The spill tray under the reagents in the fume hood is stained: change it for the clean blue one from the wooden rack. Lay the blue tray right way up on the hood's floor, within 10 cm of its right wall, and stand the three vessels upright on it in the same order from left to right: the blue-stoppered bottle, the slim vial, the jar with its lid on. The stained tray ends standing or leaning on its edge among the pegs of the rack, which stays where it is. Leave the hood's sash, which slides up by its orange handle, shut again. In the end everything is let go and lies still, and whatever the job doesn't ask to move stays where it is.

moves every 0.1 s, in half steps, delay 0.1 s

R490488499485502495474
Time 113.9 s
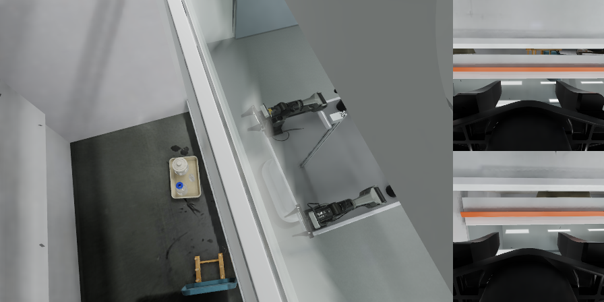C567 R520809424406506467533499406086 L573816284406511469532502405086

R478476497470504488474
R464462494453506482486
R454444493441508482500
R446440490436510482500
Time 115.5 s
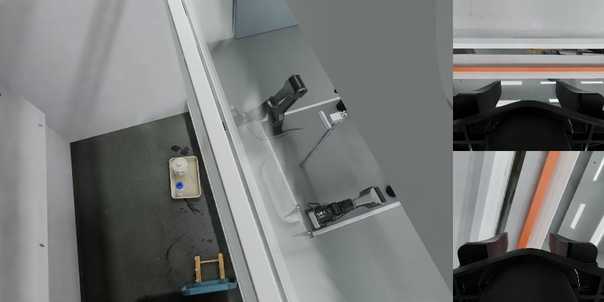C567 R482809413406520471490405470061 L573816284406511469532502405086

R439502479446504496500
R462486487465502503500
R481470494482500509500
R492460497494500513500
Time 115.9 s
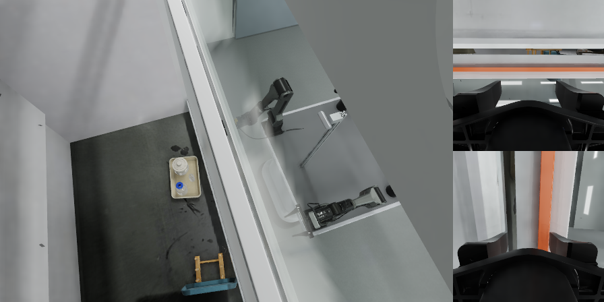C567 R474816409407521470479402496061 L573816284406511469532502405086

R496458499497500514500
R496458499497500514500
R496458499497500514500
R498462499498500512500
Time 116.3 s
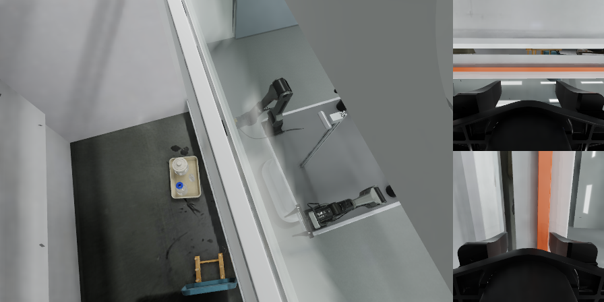C567 R473815409407520470481402496061 L573816284406511469532502405086

R500472500499500510500
R500484500500500506500
R500494500
hold
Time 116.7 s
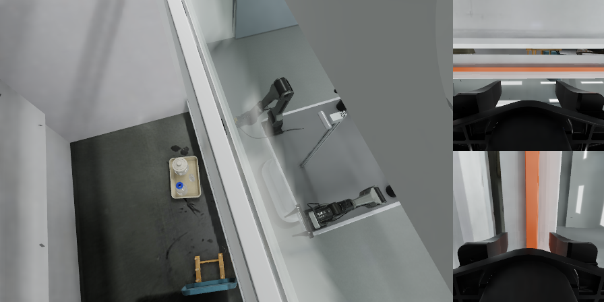C567 R473811409406515469485401497061 L573816284406511469532502405086

hold
hold
R477498492500498500495
R453496482500498500495
R438502477500498500490
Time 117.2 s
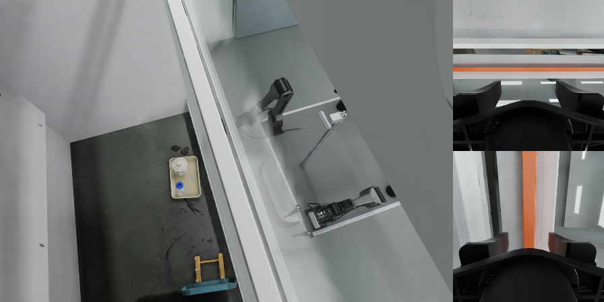C567 R470809408406512469488401498057 L573816284406511469532502405086

R436514478501500496490
R458518486502500494490
R480516491502500494490
R494514498502500494490
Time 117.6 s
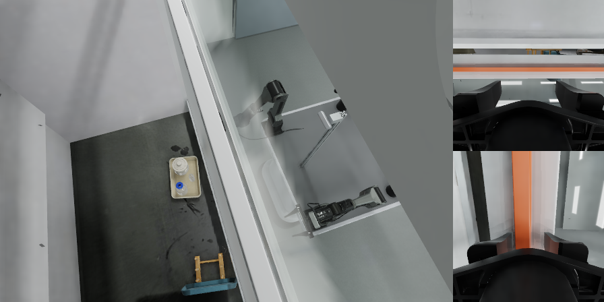C567 R462809405406512469488401498044 L573816284406511469532502405086

R500512500502500494490
R500512500501500496490
R500510500501500496490
R500508500501500496490
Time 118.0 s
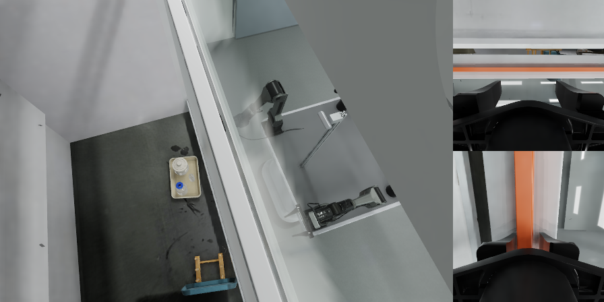C567 R462810405406513469487401497029 L573816284406511469532502405086

R500506500501500498490
R500502500500500500490
R500500500500500500490
R500500500500500500495
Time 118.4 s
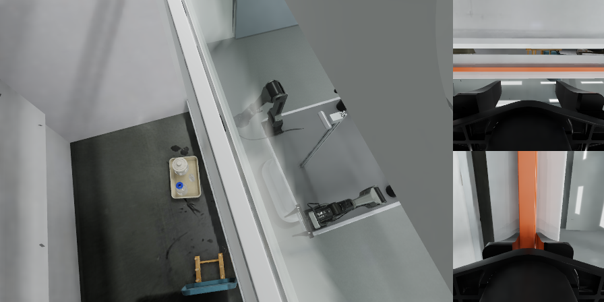C567 R462811405406514469486401497022 L573816284406511469532502405086

R500500500500500500495
R500500500500500500495
R500500500500500500505
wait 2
R496458499495500515500
R492416497490500528500
R494390498487500538500
R494362498484498545500
R497354497484498547500
R497346497484500547500
R498330499483500549500
R501314498482500551500
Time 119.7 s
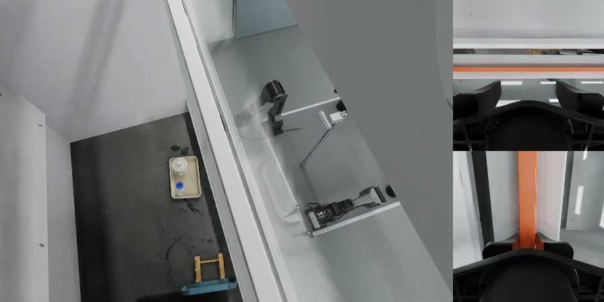C567 R462811405406515469486401496022 L573816284406511469532502405086

R504296499481498555500
R506278500479498561500
R510256501478500564500
R514240503477500568500
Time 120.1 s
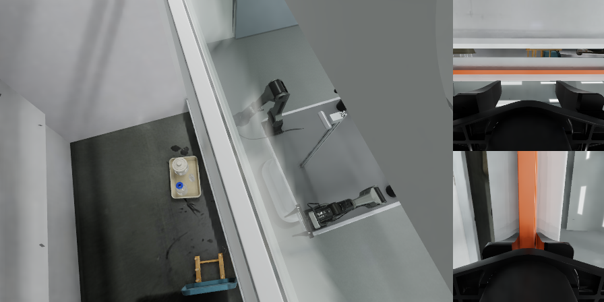C567 R462807405406517469484401496022 L573816284406511469532502405086

R518220504475500572500
R523202506475498574500
R528184510474500576500
R533170509474500576500
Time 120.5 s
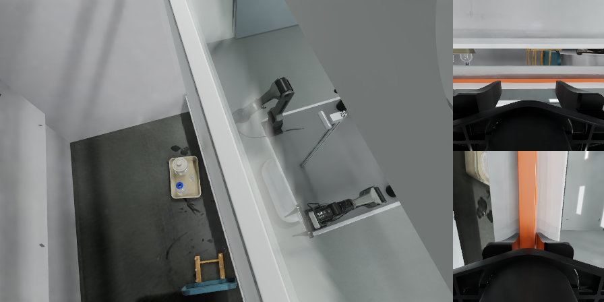C567 R462798405406516469484401496022 L573816284406511469532502405086

R538156511474500576500
R542146512473500578500
R546144514474500576500
R548144514475500574500
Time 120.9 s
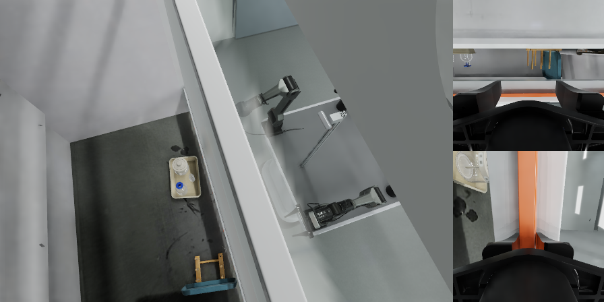C567 R462781405406516470484401496022 L573816284406511469532502405086

R549148517475500572500
R551156518477500568500
R549168517477500566500
R549184517479500562500
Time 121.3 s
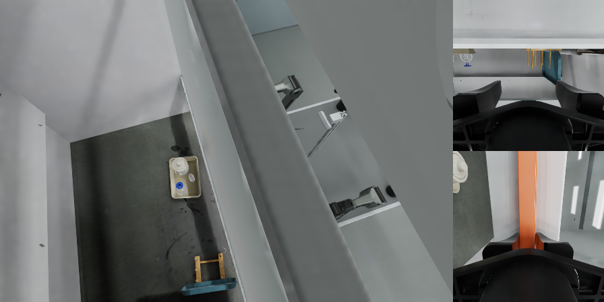C567 R462757405406514469486401497021 L573816284406511469532502405086

R547204516480500559500
R547226516482500553500
R549250517482500551500 L492470491500496494466
R549274517483500549505 L485440482503494486466
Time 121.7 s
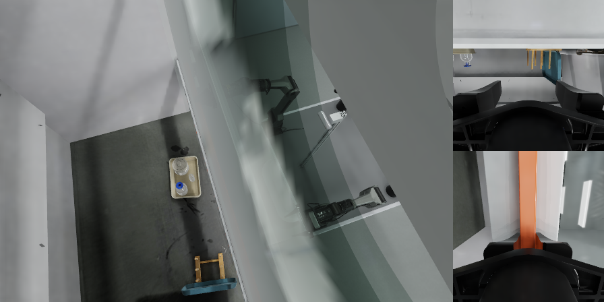C567 R462724405405503469497400500019 L573817284406513469532502405073

R549302517483500545500 L467398467504490482480
R549330517485502537500 L451358458501490484500
R547358516488502530505 L434356446503490486500
R545380517490502524500 L423368440503492486500
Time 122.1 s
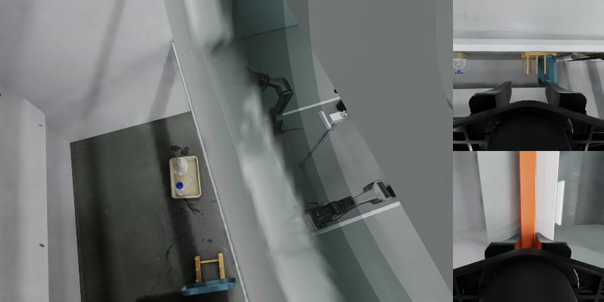C567 R462701405406485469514401506018 L567804278411528464538500407053

R544400519492500518500 L413386432505496487500
R545410517492500516500 L406396428508498490500
R544418515494500519500 L401408424506502494500
R545420517492500523500 L398416421508502496500
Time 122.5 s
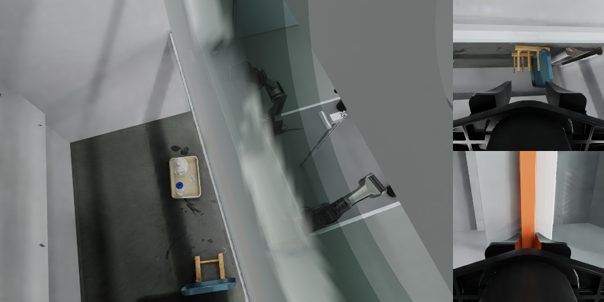C567 R462693405406483470516401506018 L553792266417541463540498408053

R545422517489500526500 L400430417507502498500
R543422517490500528500 L401440413507502498500
R535434514490500524500 L406444411507504504500
R528444512491500520500 L408450409506504506500
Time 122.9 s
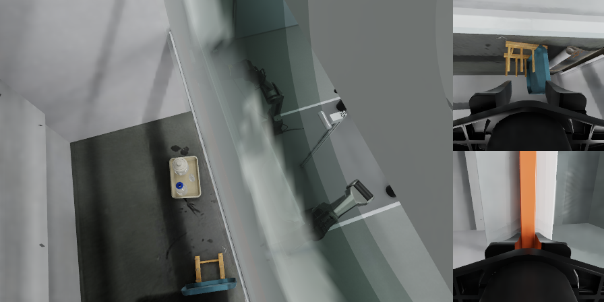C567 R462691405406483470516401506018 L536791250421551466540500408053

R528444512491500520500 L415458409506506508500
R530444512490500522500 L417460410505506510500
R530444512490500522500 L431458419502508511500
R528446512490500522500 L439452431502508513500
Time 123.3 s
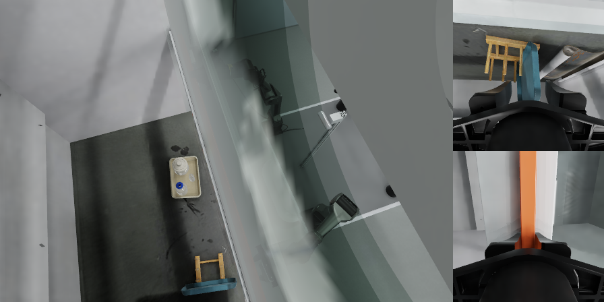C567 R462691405406484470515401506018 L523798232423556470539504408053

R528446512490500522500 L463436466499506515500
R528446512490500522500 L482422496498506518500
R530446512490500522500 L493410514495504520500
R530446512490500522500 L495406521495504520500
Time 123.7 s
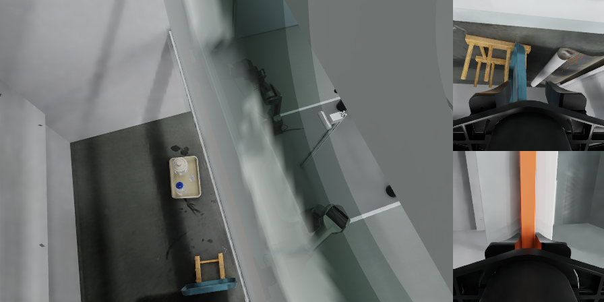C567 R462691405406484470515401506018 L519802225424558472538505408053

R528446512490500522500 L497406522495504520500
R528446512490500522500 L497406520495504520500
R530446512490500522500 L498416518496504518500
R530446512490500522500 L500440513496502511500
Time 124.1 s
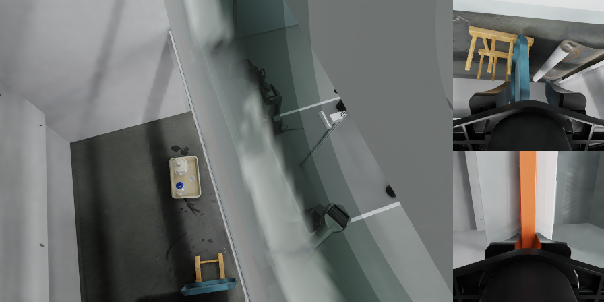C567 R462691405406484470515401506018 L518794227420553472537506407053

R528446512490500522500 L501470509
R528446512490500522500 L501492503
R528446512490500522500
R530446512490500522500
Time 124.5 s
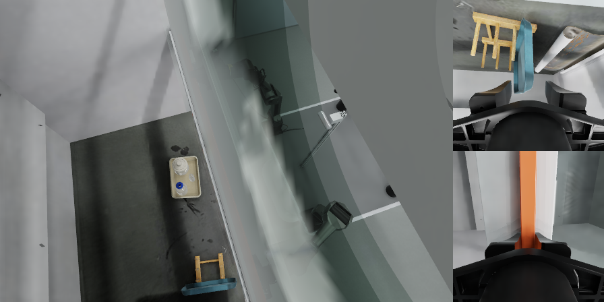C567 R462691405406484470515401506018 L518790227419551472536506407053

R528446512490500522500
R528446512490500522500
R516466508493500514533 L478520490
R505486504496500507533 L457536483
R514506507498500499521 L440546477
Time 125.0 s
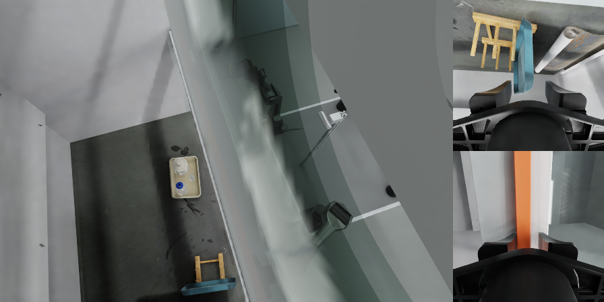C567 R463688405407479470520402507046 L516792226419551472536506407053

R524530510501500492500 L434546477
R557546519502500488500 L439536479
R585554529502500488500 L448526480
R574582525505500479500 L459516484
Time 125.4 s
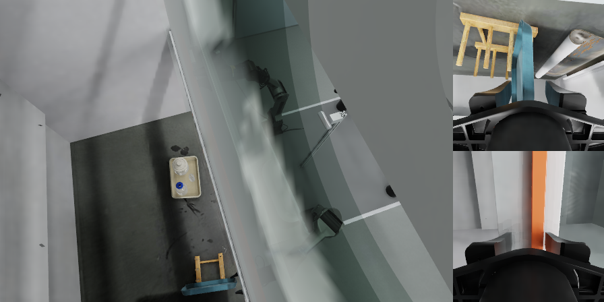C567 R467696407406487469512401505049 L507800223419553473535506407053

R549606517509500467500 L466510488
R522630499514496460500 L479500495
R505650485517492457500 L488494498
R500652464517482462493 L494490500
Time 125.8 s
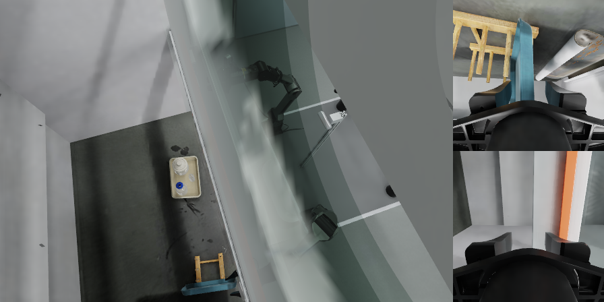C567 R477715409406507468493400498049 L503803222420553473535506407053

R499644449517474470493 L496488499
R496634431515464480495 L496488499
R494622424515458488500 L496488499
R492612419511456493500 L496490501
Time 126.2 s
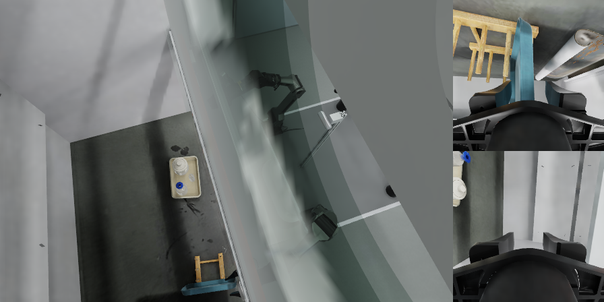C567 R478736400414524455480403487043 L503803222419552472536506407053

R493608417510454495500 L497492501
R489612414509454492500 L499494502499500502460
R490620412510454491500 L500496500500500500460
R493620411508452488500 L502498501500500500461
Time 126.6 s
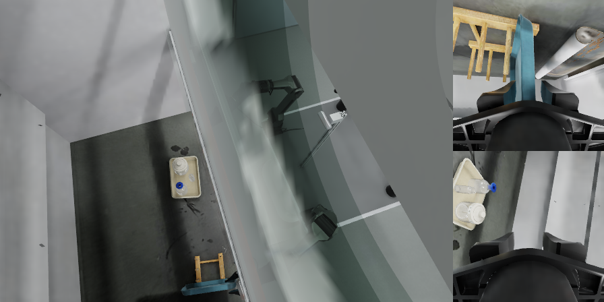C567 R477756386431530435484405473043 L502802222419552472536506407020

R498620406508450488500 L503498499500500500480
R508620401507448486500 L503498499500502500487
R516620398507444486500 L503498499500500500487
R522606406503448484500 L502500501500500500487
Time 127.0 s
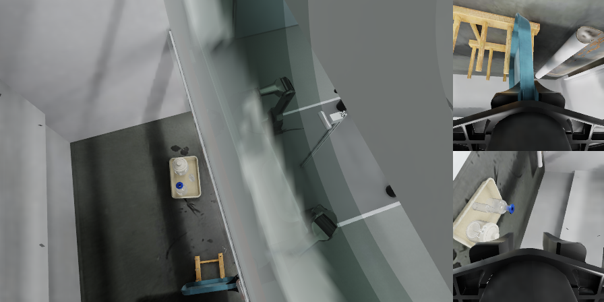C567 R474776373448539424488408462043 L502802222419552472536506407014

R527590414501450484500
R533546440496464488500
R536508462492474491500
R538482475490482492500
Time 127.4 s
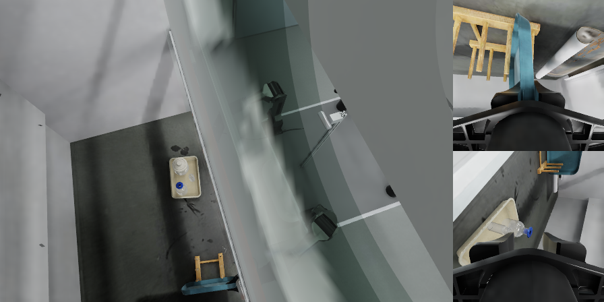C567 R473791365461545420490411455043 L502802222419552472536506407014

R539476479488484492500
R538480481488486492500
R540482482489486490500
R535484485491486490500
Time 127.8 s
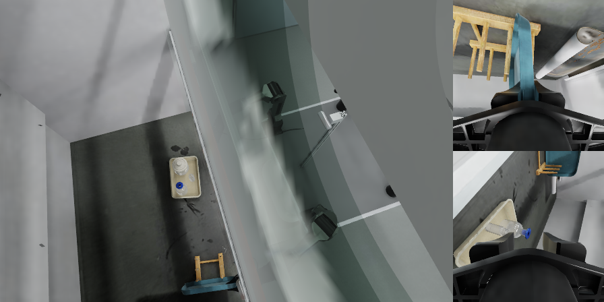C567 R473790364462544419491411456043 L502802222419552472536507407014

R530488487494488494500
R522490493495492496500
R512492496
R504496499
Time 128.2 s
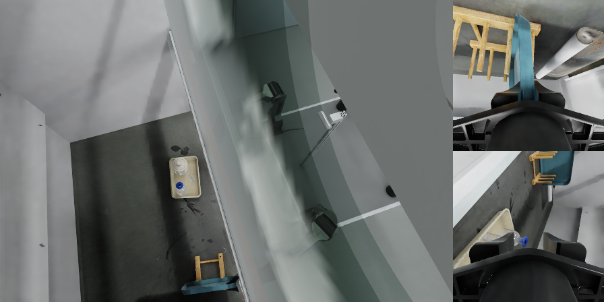C567 R477788362467542415490409459043 L502802222419552472536507407014

hold
hold
hold
hold
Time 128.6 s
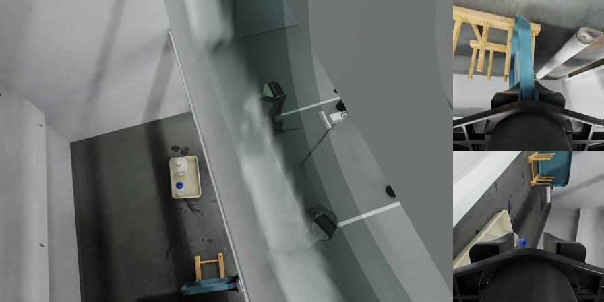C567 R477787362468542415490409459043 L502802222419552472536507407014

L501478498
L501456496
L501426498
L503404499
L507388498
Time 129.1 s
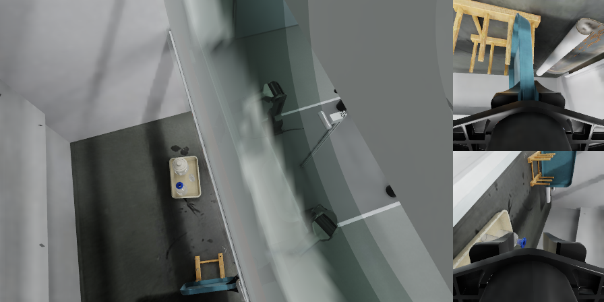C567 R477787362468542415491409459043 L502796222419552473535506407014

L511384498
L511382499
L509388499
L498416535513502498490
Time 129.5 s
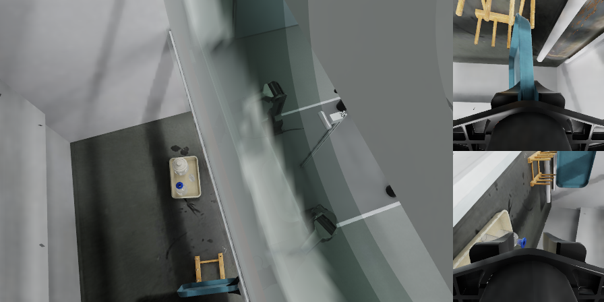C567 R477788362468542415491409459043 L502773222418551473535505406014

L489438570522508497490
L476472606530512498490
L468494631535516497490
L463508639537518498490
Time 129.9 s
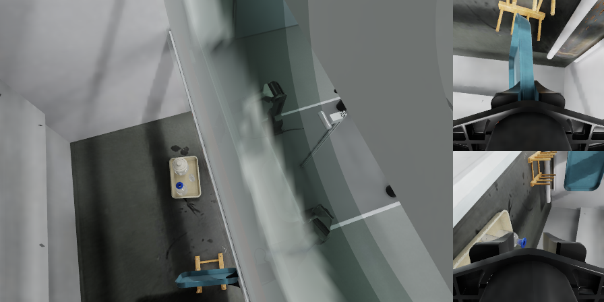C567 R477788362468542415491409459043 L501765233418555482531515406014

L465508645538518500490
L469510646537516502490
L471512646537516504490
L468514643537516504490
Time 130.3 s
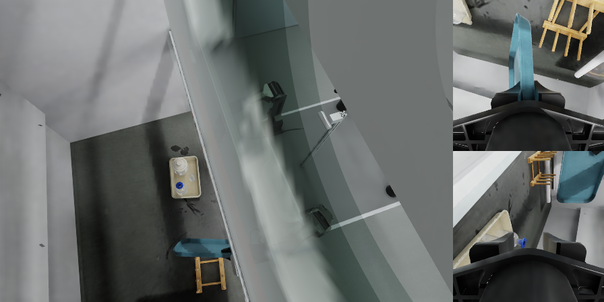C567 R477788362468542415491409459043 L496769260420559504521534408014

L466516641538516507490
L468518641539514505490
L468520643539514505490
L468518643539514503490
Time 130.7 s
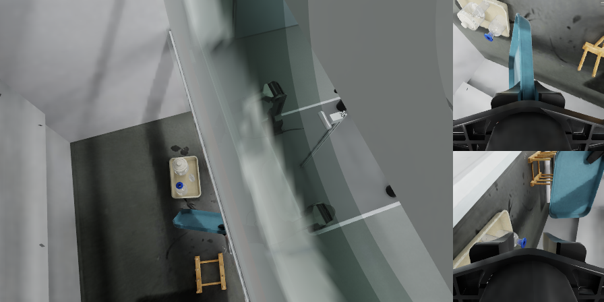C567 R477788362468542415491409459043 L492774283420557522513551415014

L470518644539516503490
L470518644539516503490
L471518645539516503490
L473516633535514502490
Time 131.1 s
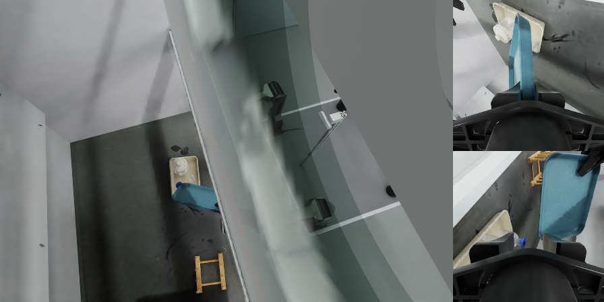C567 R477788362468542415491409459043 L488778307423550539505566425014

L476516619534514501490
L482514576523508500490
L486512540515504499490
L492508516509502499490
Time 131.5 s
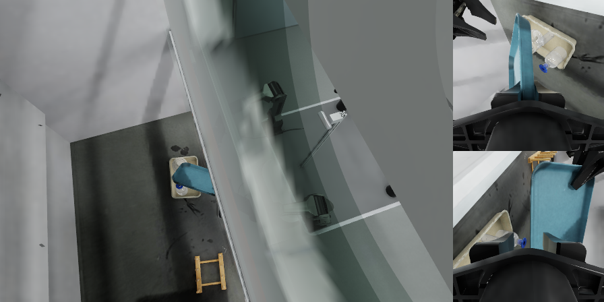C567 R477788362468542415490409459043 L486780322425545549500574433014

L494504506507502498490
L496504507505502498490
L496504507505502498490
L496502505
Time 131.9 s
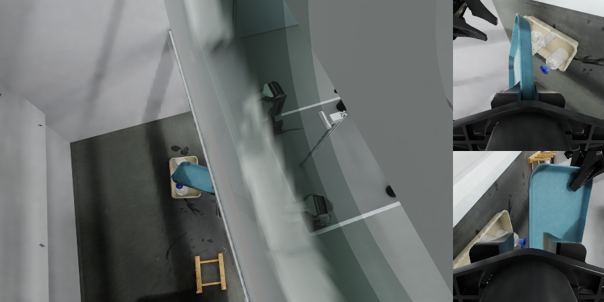C567 R477788362468542415490409459043 L485780322425544549501575433014

L498498506
L501496504
L503496503
L503498503
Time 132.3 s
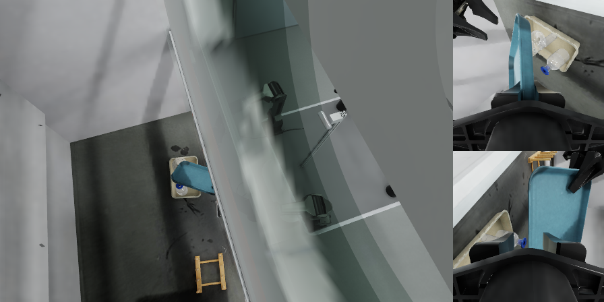C567 R477788362468542415490409459043 L485780322425544550500576435014

hold
hold
hold
hold
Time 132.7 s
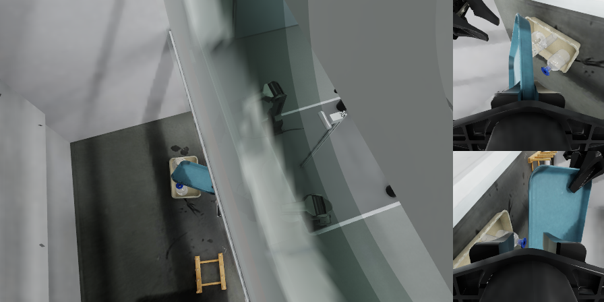C567 R477788362468542415490409459043 L485780322426544550500576435014

R492510474503498499500
R485522451503496497500
R480524442
R478520448
R477512456
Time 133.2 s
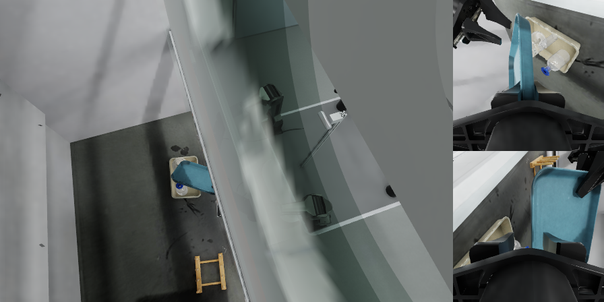C567 R476793354473544415489410457043 L485780322426544550501576435014

R478506459
R484496473
R487488487
R492480499
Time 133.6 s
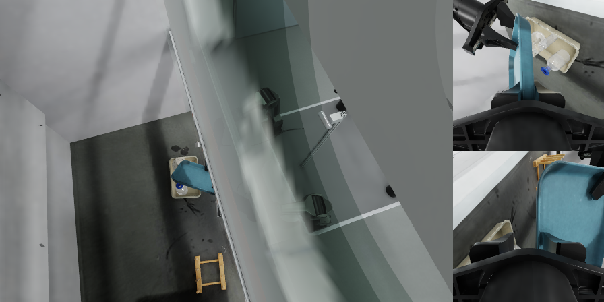C567 R475797348473546415489411456043 L485780322426544550501576435014

R491478501
R493478502499504504460
R493478502499504504460
R495482502501502504473
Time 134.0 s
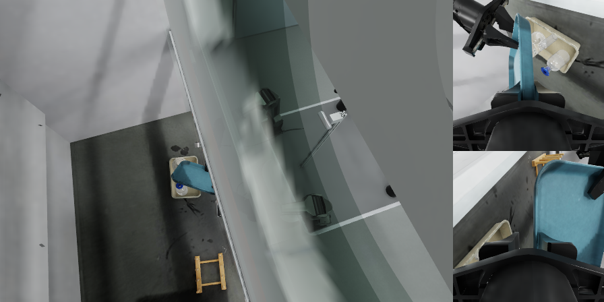C567 R474795347472544415489410457008 L485781323426544551501576435014

R496494507501502503492 L501496498
R496496507501502503495 L501496498
R496496505501502503495 L501496498
R496496505501502503495
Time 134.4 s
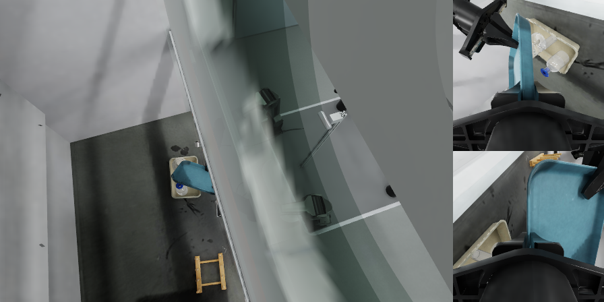C567 R474795347472544415489410457006 L485781323426544551501576435014

R496498505
R494500504
R495500502
R495502502
R495502502
R495502502
R495500502
R497500503
R497500503 L499500497500500500535
R497502503 L498500499500500500535
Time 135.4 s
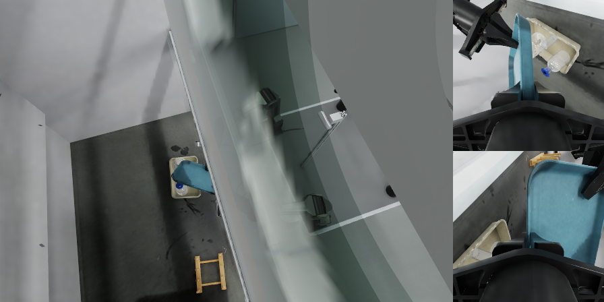C567 R474794348471544415490411457006 L485780323426544551500576435021

L498502499500500500527
R511498491 L499510504501500496508
R515496488497494497495 L499512504
R515498488497494497495 L499512504
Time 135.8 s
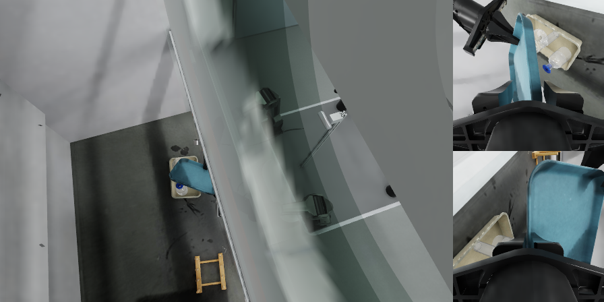C567 R471795350468545416490411456005 L485779322424543550500576435048

R514496490499494497495 L501512504
R511496493 L524498487
R506496494 L546484469
R503496497 L572470451496506505518
R501496498 L585458438492512516518
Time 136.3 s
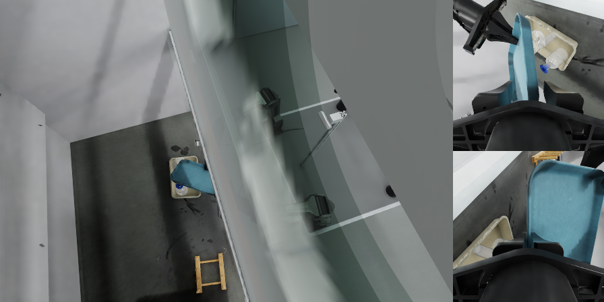C567 R473795349470545416489411456005 L489778319425543549501576435052

R486500529501514496495 L572472444486520533510
R472504558504526493495 L554490453481526544500
R457510593508542488495 L538506462479530550500
R439512621511556487495 L533510465478532552500
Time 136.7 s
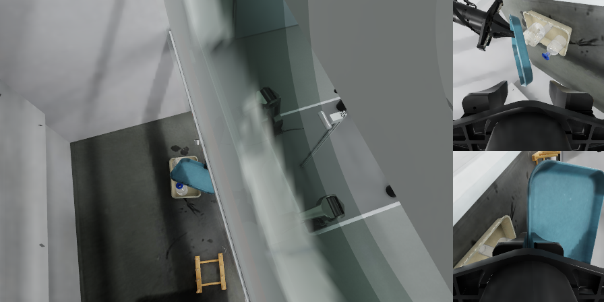C567 R472796352468547418484412456005 L498772308421533552482568429066

R432514635513562487495 L533508473481532549500
R431516639513564487495 L532504479484534545500
R430518641515564488495 L527502496494528530500
R428518642515564488495 L518504510502520513500
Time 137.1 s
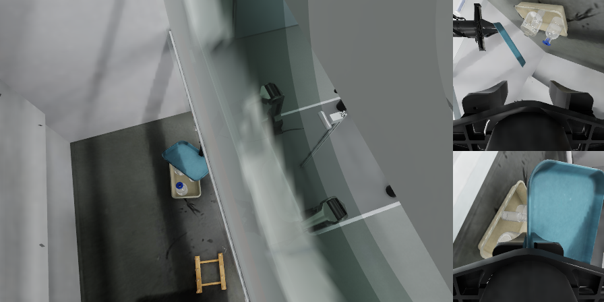C567 R464798371450556434462417459005 L501772299421520558457549424066

R427516644517564489495 L511508517508514503500
R425510645516566491495 L509510518510514497500
R423508645517564493495 L509510518511512498500
R422514642520560492495 L508508520511512498500
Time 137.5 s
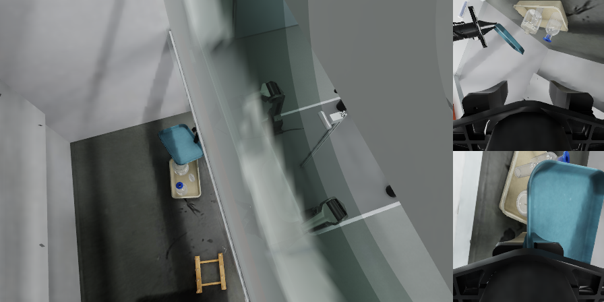C567 R455802395440569460437428471005 L502772298422518560453546425066

R424548622526546479495 L509508518509512499500
R428576604527532469495 L507504511505508498500
R440588577526518467495 L504502506
R452588560526508469495
